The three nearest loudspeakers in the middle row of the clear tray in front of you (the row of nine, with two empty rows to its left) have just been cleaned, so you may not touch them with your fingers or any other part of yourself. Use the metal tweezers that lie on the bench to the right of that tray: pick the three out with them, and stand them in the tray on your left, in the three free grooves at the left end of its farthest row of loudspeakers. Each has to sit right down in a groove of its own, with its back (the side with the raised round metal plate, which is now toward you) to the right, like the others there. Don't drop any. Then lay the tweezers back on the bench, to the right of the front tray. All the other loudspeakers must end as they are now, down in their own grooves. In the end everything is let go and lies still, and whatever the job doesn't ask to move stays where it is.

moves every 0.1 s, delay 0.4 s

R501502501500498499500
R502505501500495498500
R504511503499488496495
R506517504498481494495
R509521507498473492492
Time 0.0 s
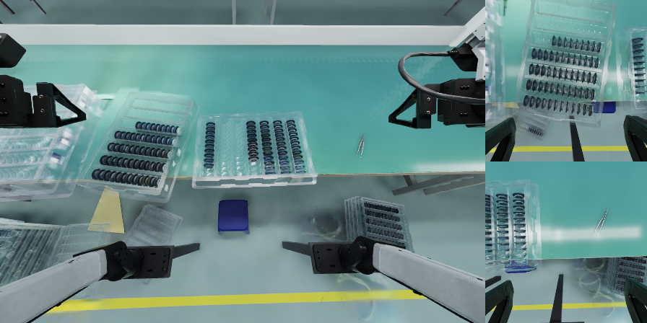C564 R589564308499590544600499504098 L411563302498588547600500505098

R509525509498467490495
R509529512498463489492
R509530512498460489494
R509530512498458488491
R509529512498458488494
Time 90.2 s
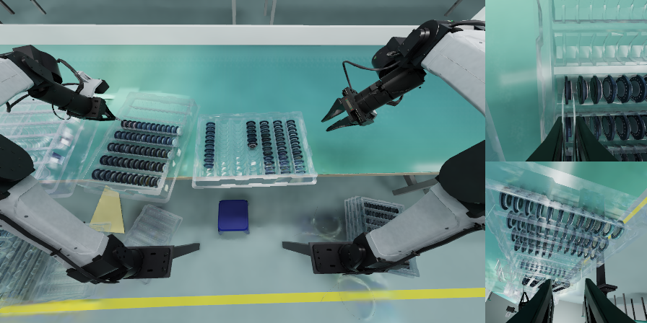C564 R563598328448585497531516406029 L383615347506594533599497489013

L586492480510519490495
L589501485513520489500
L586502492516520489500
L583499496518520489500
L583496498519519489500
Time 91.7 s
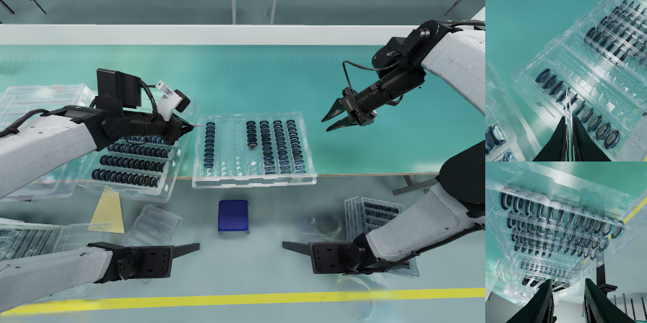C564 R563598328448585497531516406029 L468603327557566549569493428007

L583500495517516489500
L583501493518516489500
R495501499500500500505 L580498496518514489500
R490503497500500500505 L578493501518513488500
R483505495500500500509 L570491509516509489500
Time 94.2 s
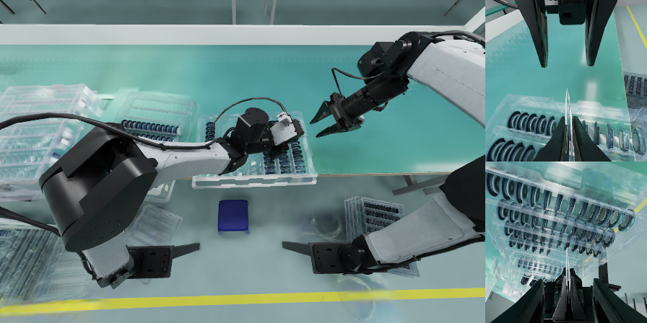C564 R555600325447585498530516406043 L544607322590529534530515406007

R489518499
R487517502
R490514504
R492510506
R496504506
R498500506
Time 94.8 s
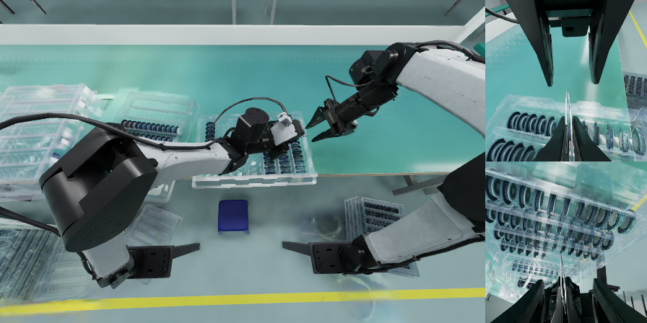C564 R552606323447585495531513406043 L544607322590529533530515406007

R500498504
R500498503
R500498501
R500498501
R500498501
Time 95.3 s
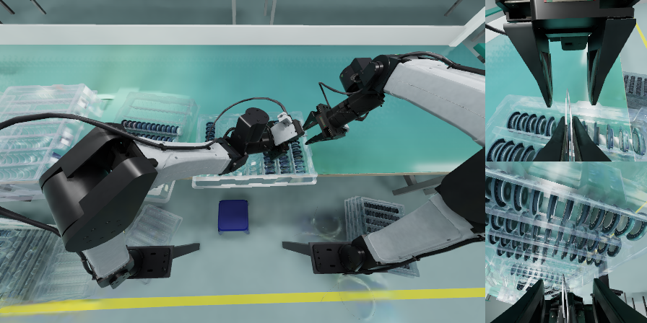C564 R550609324447585496531515406043 L544607322590529533530515406007

hold
hold
hold
R500499500500500500460
R500499500500500500460
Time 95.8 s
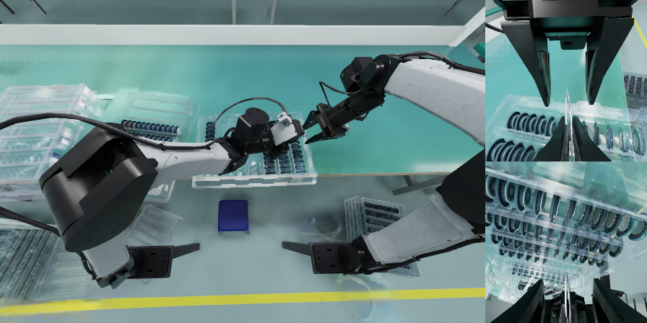C564 R550609325447585497530516406043 L544607322590529533530515406007

R500499500500500500477
hold
hold
hold
hold
hold
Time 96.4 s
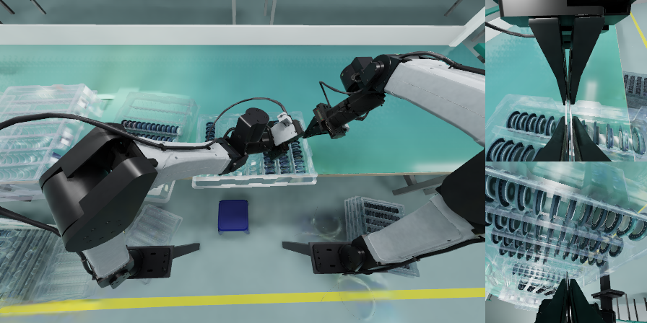C564 R550609325447585497530516406004 L544607322590530533530515406007

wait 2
L494498498500500500534
L487495496500500500534
L473490490500500500519
L461480485
R507500503 L454460485502501497500
R513502505 L454448487504501495500
R532506509500498497496 L458443485504501496500
R550513512499497494496 L461448482502502498500
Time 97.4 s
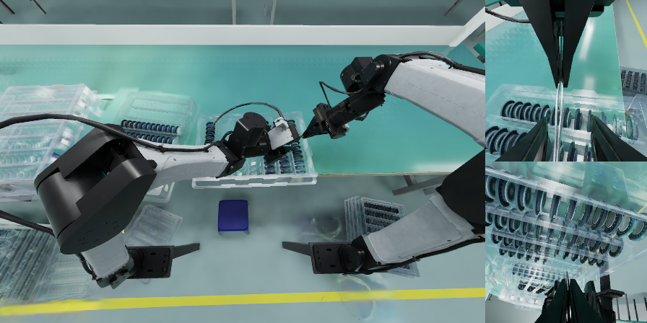C564 R550609325447585497530516406004 L539611318588534532530513405040

R566522513497495489496 L466456482
R575531510495493485496 L468464484499503501500
R577533506494492483496 L475479487497503502500
R578532505494491482496 L481490488497502502500
R579531504494490482496 L489499490497502502500
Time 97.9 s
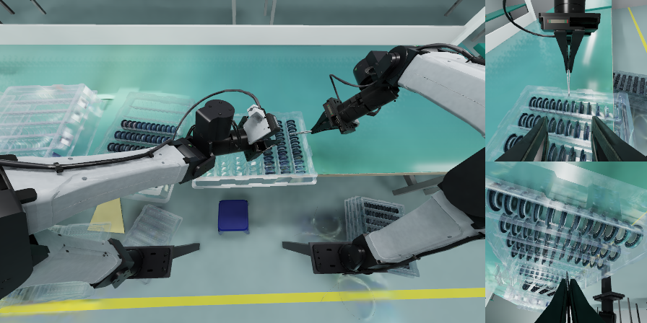C564 R562607330450586501529518406004 L523589315589527536532516407040

R580531504494490482496 L493500492498502501500
R574533502493490483496 L494499494
R568534501493491484496 L494497495
R550538498493492488496 L494496495
R536542496493493491496 L494496495
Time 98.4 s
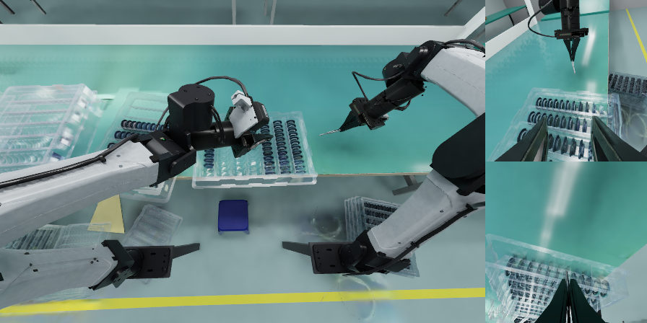C564 R592615337468595499536511407004 L518584312589529534531515406040

R521545496494494494496 L495495496
R514547497496496496496 L498496498
R509544496496497498496 L499498499
R507540496496498498496
R508534498497499498496
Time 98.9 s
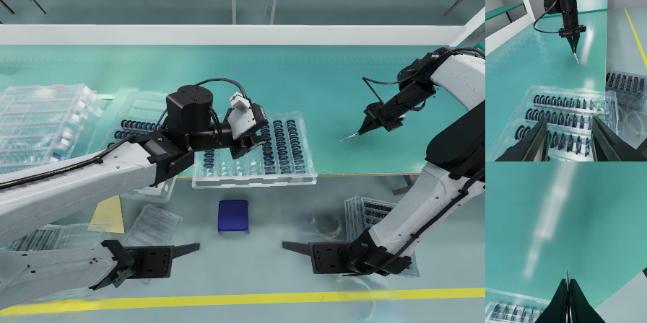C564 R609623339481598495543504410004 L516584311590530533530514406040

R507532496496499499496
R506528495496499499496
R506526494495499499496
R505523492495499499496
R505522493495499499496
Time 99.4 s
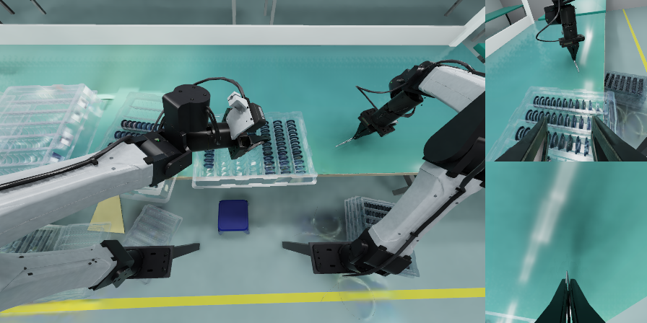C564 R610630339483598496544504410004 L516583311590529533530515406040

R505522492495499499496
R505521492494499500496
R504519492495499500496
R504513495497499500496
R503504498
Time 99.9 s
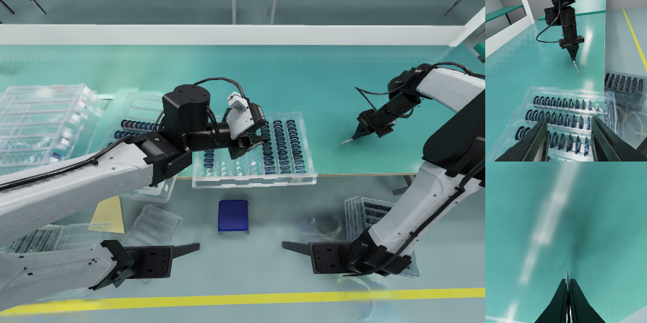C564 R610632340483598496544504410004 L516583311590529533530515406040

R501498501
R500498501
R500498501
R500498501
R500498501
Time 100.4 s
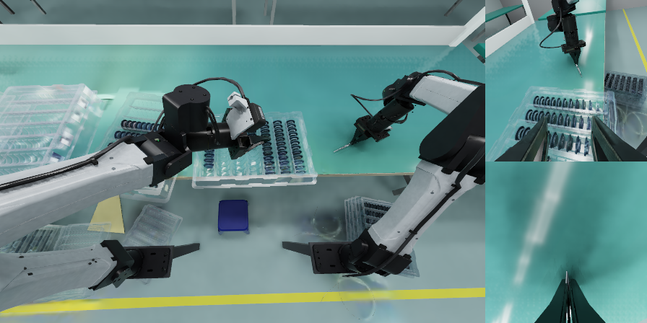C564 R611637337483598491545499411004 L516583311590529533530515406040

R500498501
R500498501
R500498501
R500498501
R500498501
R500498501500500500528
R500498501500500500528
R500498501500500500520
R500498501
R500498501
R500498501
hold
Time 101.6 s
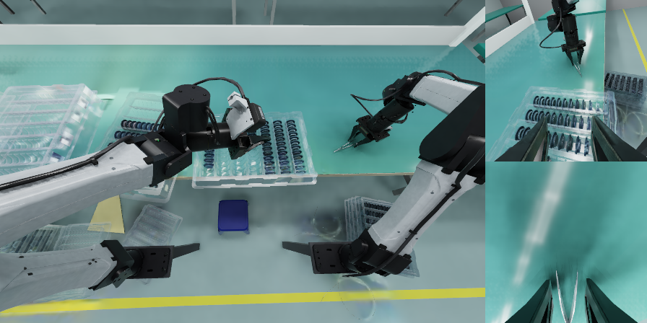C564 R611637337483598491545499411031 L516583311590529533530515406040

hold
hold
hold
R499496498500501499500
R499491499
R500478499502500495500
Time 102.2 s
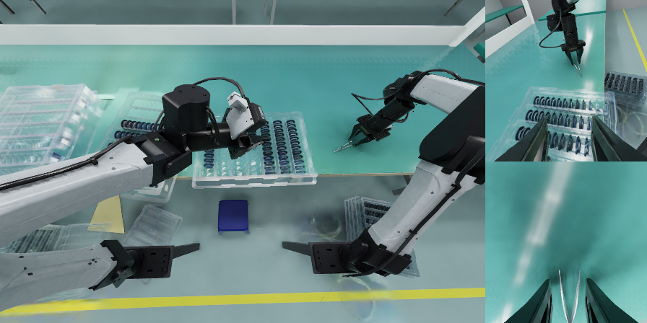C564 R612637338483598492545500411031 L516583311590529533530515406040

R501465499503501493500
R501452500505501490500
R500444501506501489500
R500449501506501490500
R501457500504501491500
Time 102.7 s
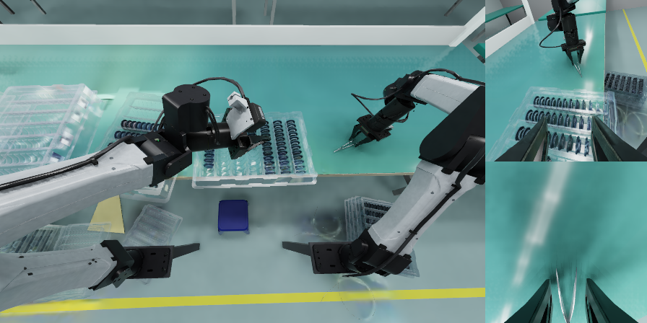C564 R612635337485599491545499411031 L516583311590529533530515406040

R501471498502502494500
R501479497501502495500
R500486497501502497500
R500488499501501497500
R500489501502501498500
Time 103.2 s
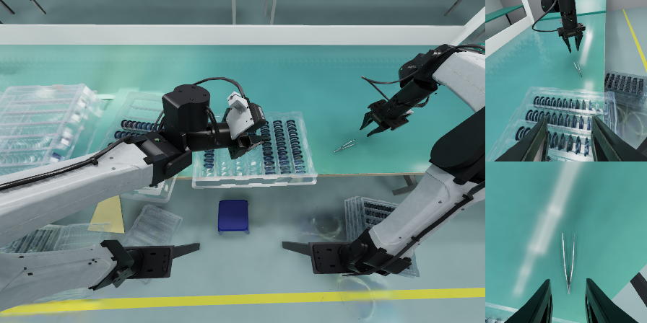C564 R612618339496600498546500411031 L516583311590529533530515406040

R500490502503501498500
R499491501503501498500
R499492501503501498500
R499493501502501498500
R500497500
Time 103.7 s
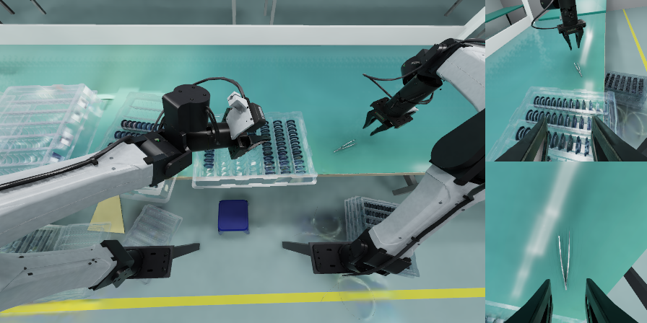C564 R612616338497600497546498411031 L516583311590529533530515406040

hold
R501504500
R500503500
R500502500
R500502500
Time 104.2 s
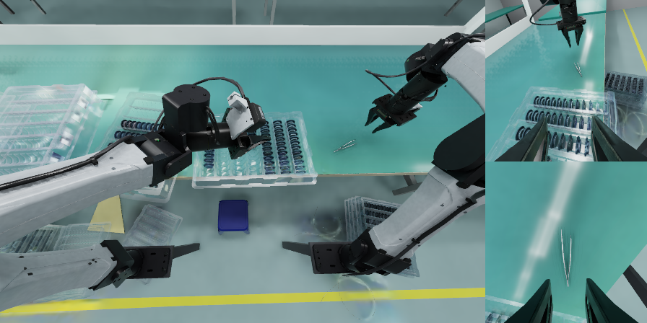C564 R612614338499600499545499411031 L516583311590529533530515406040

R500502500
hold
hold
hold
hold
hold
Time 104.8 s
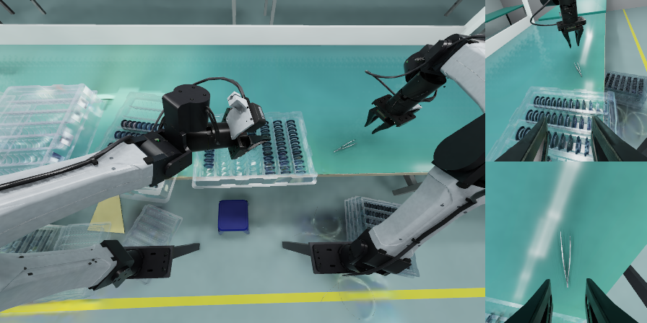C564 R612614338499600499545499410031 L516583311590529533530515406040

hold
hold
hold
hold
hold
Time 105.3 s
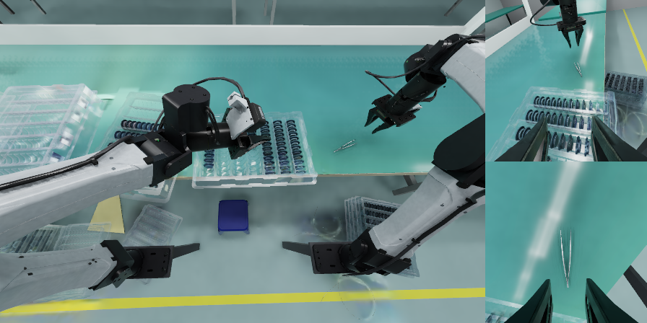C564 R612614338499600499545499410031 L516583311590529533530515406040

hold
hold
hold
hold
hold
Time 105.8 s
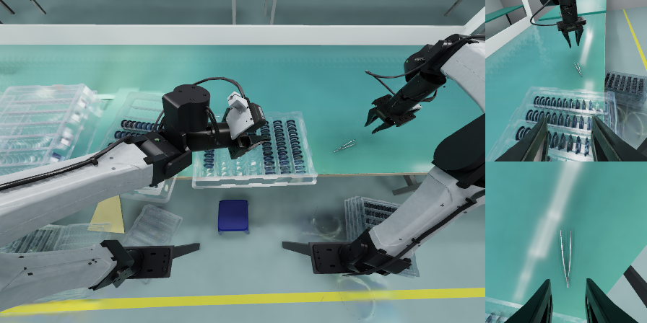C564 R612614338499600499545499410031 L516583311590529533530515406040

done
